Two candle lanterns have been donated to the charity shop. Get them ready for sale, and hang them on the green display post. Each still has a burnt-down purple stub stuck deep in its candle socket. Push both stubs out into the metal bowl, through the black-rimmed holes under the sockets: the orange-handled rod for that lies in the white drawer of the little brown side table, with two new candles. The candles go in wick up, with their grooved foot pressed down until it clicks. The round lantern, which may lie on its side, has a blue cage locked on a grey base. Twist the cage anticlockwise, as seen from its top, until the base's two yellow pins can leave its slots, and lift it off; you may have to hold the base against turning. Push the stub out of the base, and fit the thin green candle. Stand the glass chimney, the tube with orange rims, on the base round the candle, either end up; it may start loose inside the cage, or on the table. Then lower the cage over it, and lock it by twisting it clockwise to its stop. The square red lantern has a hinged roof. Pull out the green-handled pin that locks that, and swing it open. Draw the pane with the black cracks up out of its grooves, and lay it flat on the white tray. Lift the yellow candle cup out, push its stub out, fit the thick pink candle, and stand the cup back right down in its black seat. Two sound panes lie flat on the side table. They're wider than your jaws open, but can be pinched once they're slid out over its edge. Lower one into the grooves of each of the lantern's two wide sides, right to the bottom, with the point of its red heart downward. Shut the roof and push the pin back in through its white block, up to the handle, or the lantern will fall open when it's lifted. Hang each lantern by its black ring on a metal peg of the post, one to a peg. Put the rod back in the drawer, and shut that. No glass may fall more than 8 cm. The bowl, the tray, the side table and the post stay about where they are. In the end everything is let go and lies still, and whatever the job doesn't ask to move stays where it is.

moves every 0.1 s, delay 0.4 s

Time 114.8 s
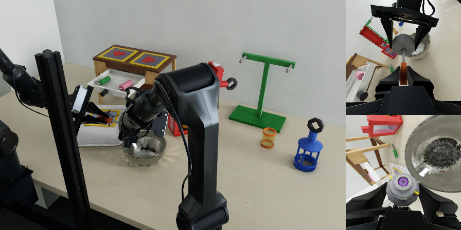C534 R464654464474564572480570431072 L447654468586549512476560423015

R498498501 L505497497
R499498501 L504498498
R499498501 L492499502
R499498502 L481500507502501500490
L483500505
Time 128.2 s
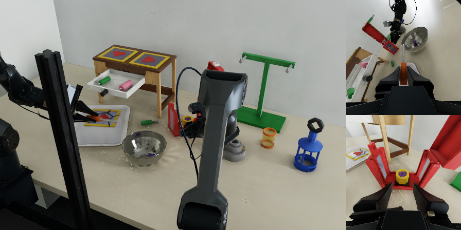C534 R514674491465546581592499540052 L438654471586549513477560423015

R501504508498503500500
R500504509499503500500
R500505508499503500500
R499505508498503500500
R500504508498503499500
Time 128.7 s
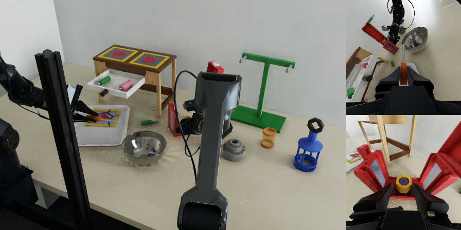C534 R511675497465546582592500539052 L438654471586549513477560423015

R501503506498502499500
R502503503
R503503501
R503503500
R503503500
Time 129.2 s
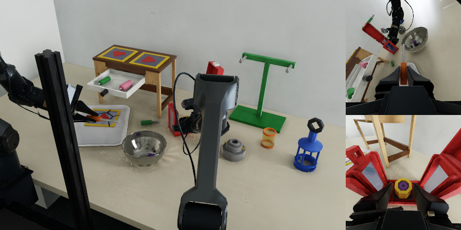C534 R510676500466546582593500538052 L438654471586549513477560423015

R503503500
R502502500
hold
hold
hold
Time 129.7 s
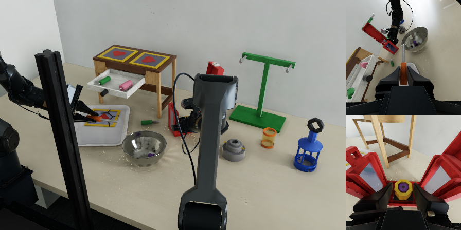C534 R510676501467547582593500538052 L438654471586549513477560423015

hold
hold
R500499500501501500460
R501500500501501500460
R500500500500500500462
R499501499500499500463
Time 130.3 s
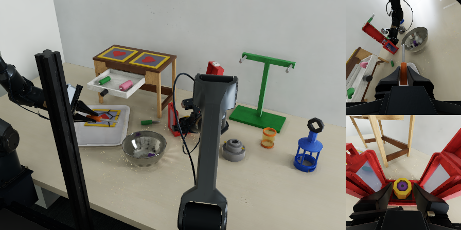C534 R510677500468548582593500537052 L438654471586549513477560423015

R500501499500499500463
R500493499
R500485499
R506484485
R513485472
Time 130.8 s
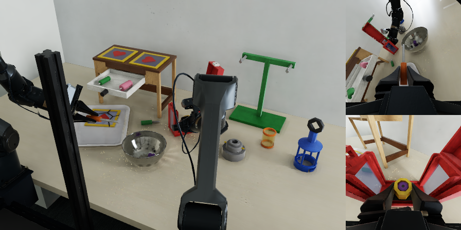C534 R510677501468547582593501535038 L438654471586549513477560423015

R513491474
R512491474
R511489472
R508484478502503501490
R505482487501507503490
R501478496500513507490 L504502499498501501490
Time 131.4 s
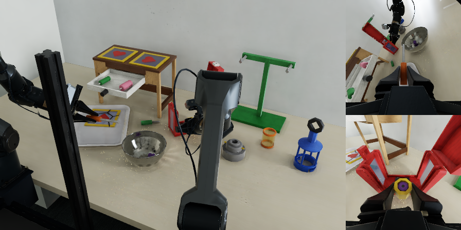C534 R514674493469549581594502535038 L438654471586549513477560423015

R501476501498518511490 L508505498496501501490
R501477502497521514490 L511507498494501502490
R503478502497522515490 L512507499493500502490
R503479501497522515490 L513506500493499502490
R502479501496522516490 L513506500493499502490
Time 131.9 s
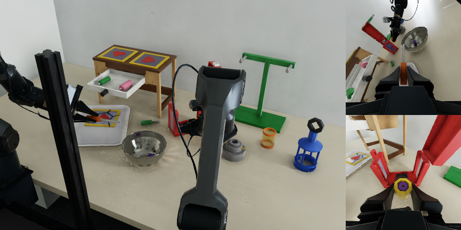C534 R516669487474548584596505527038 L438655471586550512476559423015

R499477500496522517490 L509504501495499501490
R496476498496521518490 L505502502497499500490
R489474496496519519490 L502500502
R484473494496517520490 L502499502
R478475493496515522490 L502498502
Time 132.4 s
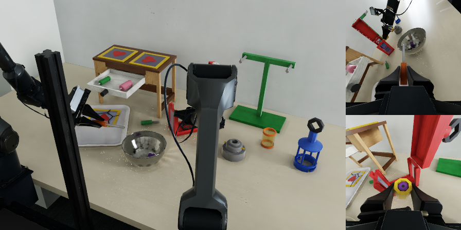C534 R516662488490549586597524498038 L442658470584554505472552419015

R474478491496514523490 L502498502
R469483492497512524490 L502498502
R467486493497511525490 L501499501
R465490497499511525490
R464493499499511525490
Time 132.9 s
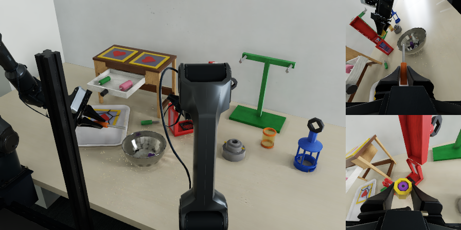C534 R511654485498555584585545472038 L443659470584554505472551418015

R464496501500511524490
R464499502501512524490
R465502501501513524490
R467503500501514523490
R469502495500514523490
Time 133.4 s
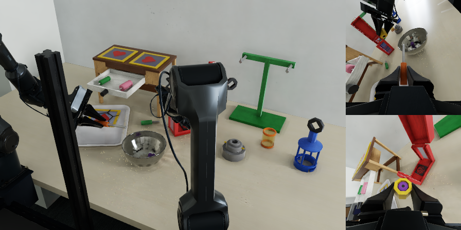C534 R496651482493557582560568458038 L443658470584554505473551418015

R470502490500514523490
R474503483497514523490
R477506477495514522490
R483507473492512520490
R488504474492511517490
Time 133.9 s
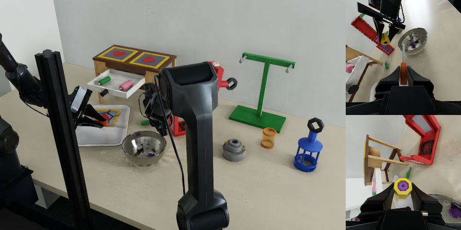C534 R481653480489556582529581449038 L443658470584554505473551418015

R491501478493509514490
R495500485496505509490
R496501487496503507490
R495502487496502507490
R495501487495502507490
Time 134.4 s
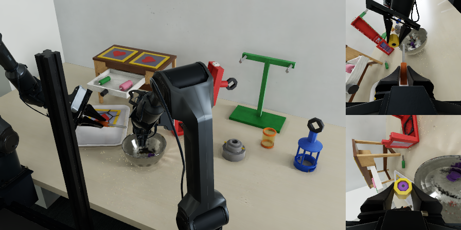C534 R473657471487560579498579439038 L443658470584554505473551418015

R494501487495502506490
R495501488496502505490
R495501489496501505490
R496502489496500504490
R496501490497500504490
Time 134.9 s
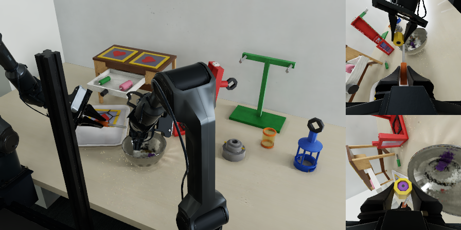C534 R471658466486563576487575435038 L443658470584554505473551418015

R497500493498500503490
R497499496
R498498497
R498498497
R498498498
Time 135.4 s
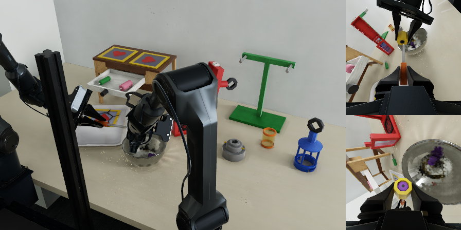C534 R470659463484566573481571432038 L443658470584554505473551418015

R498499498
hold
hold
hold
hold
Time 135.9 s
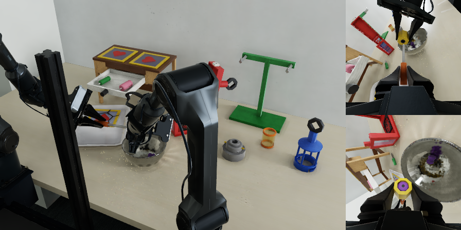C534 R470658462483566573480570432038 L443658470584554505473551418015

hold
L503499499
L506498498
L505498499
L505498500501499502490
L506498501502499502490
L504498502
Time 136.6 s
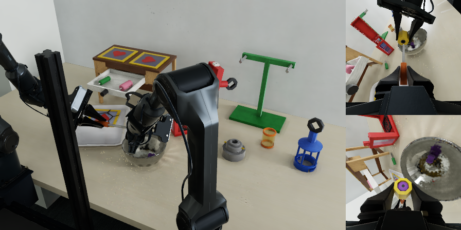C534 R470658462483566573480570432038 L444658470584553505473550418015

L502498503
L500497504
L500497504
L500497503
L500498503
